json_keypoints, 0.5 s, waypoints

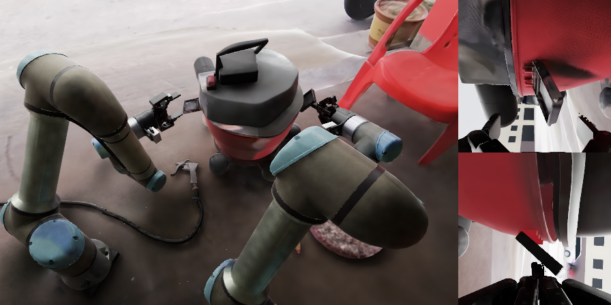R 712 -224 254, 65 69 -31, 22 23 95, 0. L 571 232 226, 88 -47 0, 0 0 -100, 87. Camera -73 -208 975, 55 21 -81, 36 -93 0
{"right": {"points": [633.6, -307.2, 291.8, 709.6, -226.6, 244.7, 714.0, -222.0, 263.7]}, "left": {"points": [465.4, 288.8, 225.8, 571.0, 231.7, 172.4, 571.0, 232.0, 279.7]}}

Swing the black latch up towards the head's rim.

{"right": {"points": [633.5, -306.9, 292.0, 709.5, -226.4, 244.8, 713.9, -221.9, 263.8]}, "left": {"points": [472.0, 272.0, 232.8, 577.9, 215.0, 179.7, 577.4, 215.3, 287.3]}}
